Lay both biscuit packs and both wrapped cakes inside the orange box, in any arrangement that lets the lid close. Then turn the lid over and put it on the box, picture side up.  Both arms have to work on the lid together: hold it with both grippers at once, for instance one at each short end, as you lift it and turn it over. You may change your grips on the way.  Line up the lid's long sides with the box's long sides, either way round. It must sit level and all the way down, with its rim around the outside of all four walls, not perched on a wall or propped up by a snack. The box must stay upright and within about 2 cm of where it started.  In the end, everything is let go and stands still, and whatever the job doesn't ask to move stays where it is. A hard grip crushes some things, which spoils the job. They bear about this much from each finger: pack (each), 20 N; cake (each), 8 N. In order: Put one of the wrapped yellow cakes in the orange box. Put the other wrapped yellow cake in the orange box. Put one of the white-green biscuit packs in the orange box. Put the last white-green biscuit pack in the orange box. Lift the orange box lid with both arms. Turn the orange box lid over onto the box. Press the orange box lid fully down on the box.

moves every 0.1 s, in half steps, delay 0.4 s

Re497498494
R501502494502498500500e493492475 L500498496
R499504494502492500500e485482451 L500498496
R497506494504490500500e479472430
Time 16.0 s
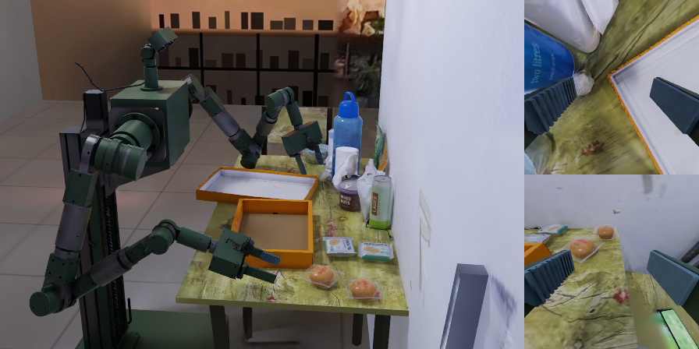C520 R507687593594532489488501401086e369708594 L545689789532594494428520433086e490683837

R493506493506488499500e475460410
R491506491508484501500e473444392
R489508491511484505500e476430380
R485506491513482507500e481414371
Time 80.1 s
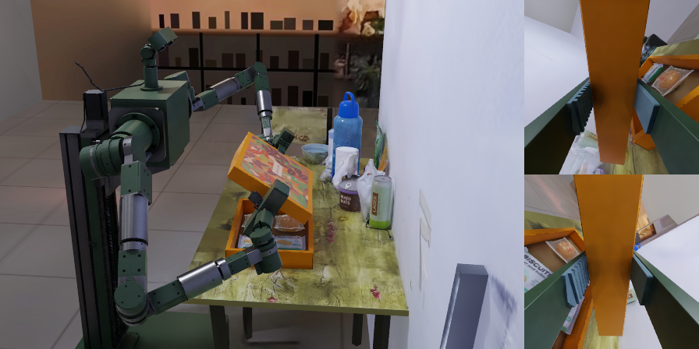C520 R504660646508503600542409499039e427683540 L511662734497490401458590492039e494613867

R500506484500498478490e499546548 L498502482500500478490
R501502494501500490490 L499502492499500490490
hold
hold
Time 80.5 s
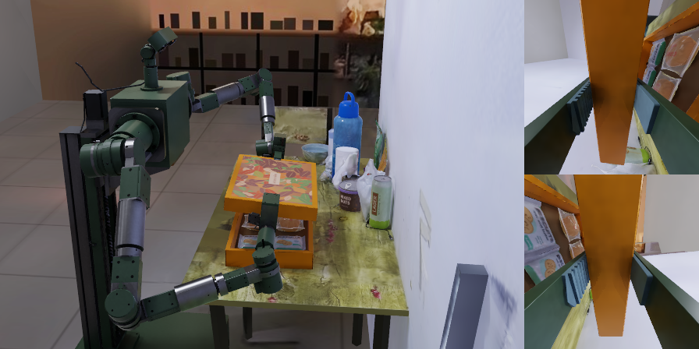C520 R504664638507501600505400500039e424688544 L510664726494491401495600492039e498618862

hold
hold
L500500500500500500527
L500500500500500500527
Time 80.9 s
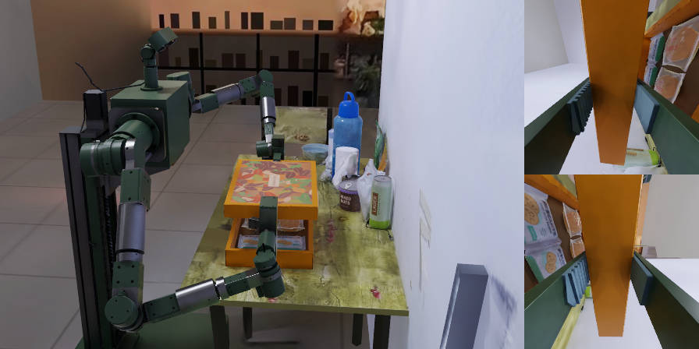C520 R504665637506501600500400501039e424693548 L510665725494492401499600492039e499619861

L500500500500500500520
hold
hold
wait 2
L501502512500500500504
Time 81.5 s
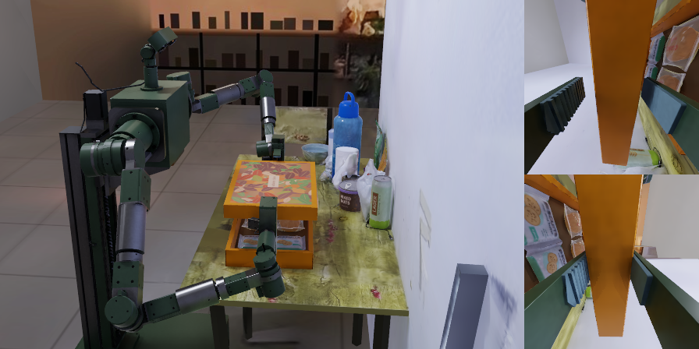C520 R504665637506501600500400501039e424693548 L510664725494491401499600491066e499619861

L502502524
Re506528536 L503504550504500500514
Re507536548 L503506570506500499512
R502502502498502502490 L507506566524498498507
R500510500492502505490 L508506555540498496500
R500514498488502505490e507520527 L507504548552500495500
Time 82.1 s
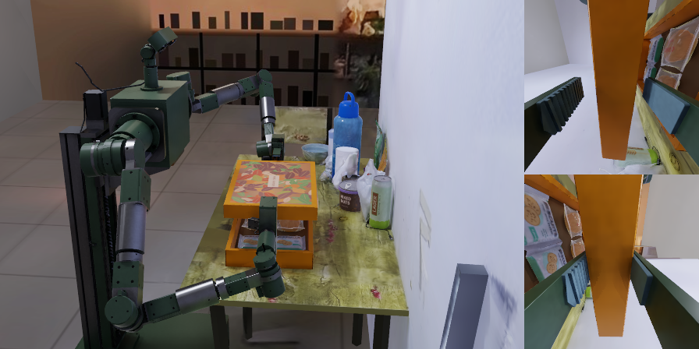C520 R504665637506501600501400501039e424694549 L510665730493493401499600493079e495616865

R500514498489502507490e510524535 L506500542561500492500
R502514500491502507490 L508500537557500490500
R502516498489504507490 L510498535551500491500
R502514498489504507490 L504498524536502494500
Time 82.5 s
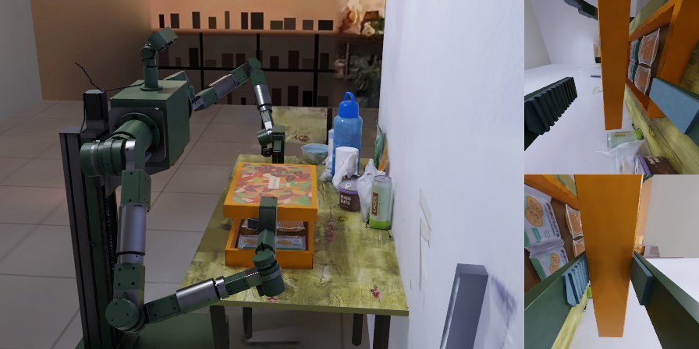C520 R504667638507504600503400504039e424696552 L511667742494514401499599514085e486605872

R502514498491504507490e506514521 L503498512522502498500e499428456
R502508498494502505490e507518527 L503502506510500499500
hold
hold
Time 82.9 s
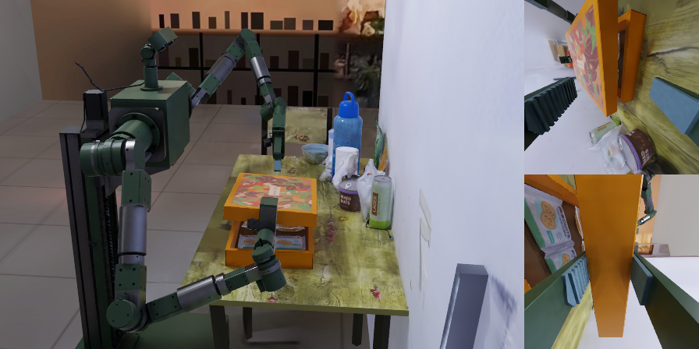C520 R504670637508513599508401512039e425697554 L511668750495554416504584554085e481577866

hold
hold
hold
hold
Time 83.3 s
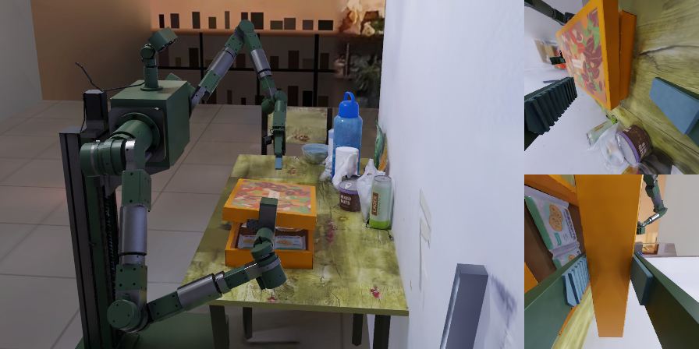C520 R503671637507516599509401515039e425697554 L512668751495557418504582557085e481570862

hold
hold
hold
R502510500502500500490 L499504494502500500500
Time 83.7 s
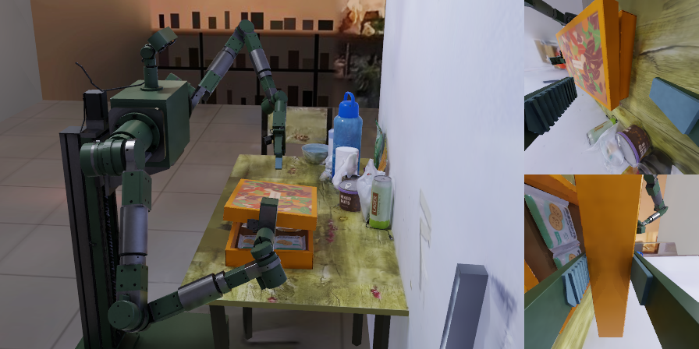C520 R504671637508516598509402515039e426698555 L512668751495557418504582557085e481570862

R504522500504500500490 L499506488506500499500
R502524500 L496516478512500501500
R500520500 L495524468518500500500
R500516498500496500490e507516525 L493534452524500498500
R498512498500494500490e513516531 L492542441530500497500
